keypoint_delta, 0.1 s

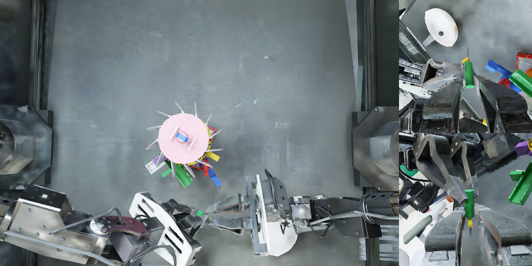R 17 559 -133, -100 5 -6, -2 53 85, 11. L -2 542 -127, 61 79 -7, -68 56 47, 11. Camera 721, 0 100 6, 100 0 0

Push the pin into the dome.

R498499500501504508501492489 L501498503509492496494504507
